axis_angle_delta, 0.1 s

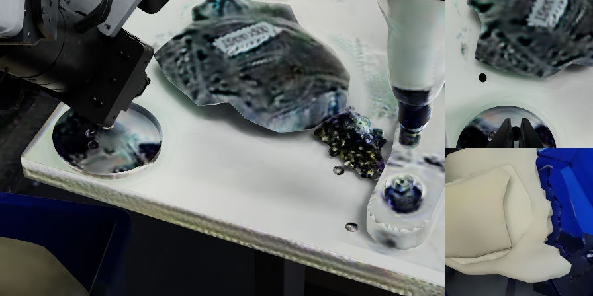R 274 -269 319, 47 0 -88, 1 -100 0, 98. L 391 477 64, 64 7 -76, 5 -100 -5, 8. Camera -97 -106 751, 50 49 -71, 68 -73 -3

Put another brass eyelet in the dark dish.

right position: 0.0 0.0 0.0
left position: -1.2 1.1 -1.9; rotation: -0.60 0.29 -0.75 3.3; gripper: 0.3
